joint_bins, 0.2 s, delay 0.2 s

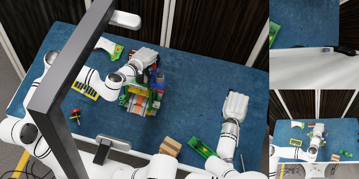R joints 5 -50 33 -116 -64 58 -23, 425 -387 281, 46 30 -84, 88 0 48, 39, tips -14 73 141, -26 128 140, -27 81 80, -45 84 77, -63 89 72. L joints -95 -86 -52 -92 -31 77 89, 469 -70 292, -4 -39 -92, 98 -19 4, 40, tips 11 74 141, 25 130 140, 30 85 81, 49 88 78, 67 93 74. Camera -295 -242 1502, 47 16 -87, 31 -95 0

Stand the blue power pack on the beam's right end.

128 128 128 128 128 128 128 112 128 128 128 128 128 128 128 128 128 128 128 128 128 128 128 129 129 128 126 128 128 128 46 128 128 128 128 128 128 128 128 128 128 128 128 128 128 128
